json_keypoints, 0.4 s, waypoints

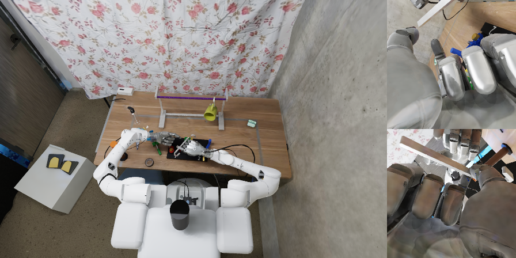R 383 79 191, 44 71 -54, -21 -51 -84, 2, tips -53 -155 230, -53 -164 231, -29 -143 139, -8 -144 135, 11 -149 126. L 454 82 207, -38 -88 28, 17 -36 -92, 21, tips -63 151 219, -61 181 221, -33 154 124, -12 156 120, 8 162 113. Camera -193 -43 1420, 51 2 -86, 5 -100 0
{"right": {"points": [329.7, -6.9, 255.8, 385.1, 84.4, 200.0, 380.5, 73.2, 181.5], "thumb": [-53.4, -155.3, 230.4], "index": [-52.8, -164.4, 231.2], "middle": [-28.9, -142.6, 138.9], "ring": [-8.2, -143.6, 134.6], "little": [11.4, -148.9, 126.0]}, "left": {"points": [499.4, 188.3, 174.2, 457.6, 74.8, 188.4, 450.6, 89.8, 226.4], "thumb": [-62.6, 150.9, 219.5], "index": [-61.4, 181.3, 220.5], "middle": [-33.0, 153.5, 123.6], "ring": [-11.8, 156.0, 119.8], "little": [8.1, 161.5, 112.5]}}

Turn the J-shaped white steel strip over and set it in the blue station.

{"right": {"points": [333.0, -11.3, 255.5, 386.4, 82.1, 201.2, 383.5, 71.8, 184.3], "thumb": [-53.8, -154.7, 230.7], "index": [-52.9, -164.6, 231.3], "ring": [-8.3, -143.8, 134.5]}, "left": {"points": [500.6, 165.5, 156.2, 451.5, 56.7, 181.5, 450.2, 75.5, 221.3], "thumb": [-62.2, 151.8, 219.2], "index": [-61.0, 180.1, 220.1]}}
